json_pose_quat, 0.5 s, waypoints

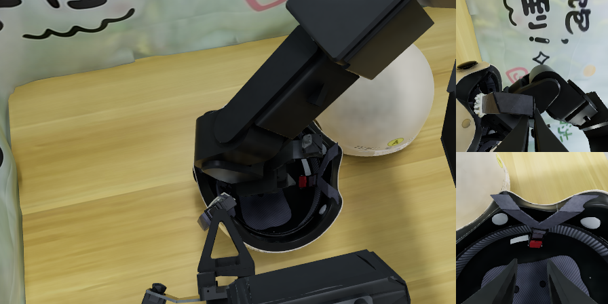R 264 -82 117, -14 -62 -77, -97 23 -1, 34. L 197 38 219, 99 -9 6, -6 0 100, 5. Camera 120 45 726, 30 -6 -95, -21 -98 0
{"right": {"position": [0.264, -0.082, 0.117], "rotation": [0.262, 0.585, -0.738, 0.212], "gripper": 0.034}, "left": {"position": [0.197, 0.038, 0.219], "rotation": [0.539, 0.507, 0.460, 0.491], "gripper": 0.005}}

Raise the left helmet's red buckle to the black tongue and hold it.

{"right": {"position": [0.264, -0.085, 0.107], "rotation": [0.288, 0.554, -0.744, 0.237]}, "left": {"rotation": [0.539, 0.507, 0.459, 0.492], "gripper": 0.000}}
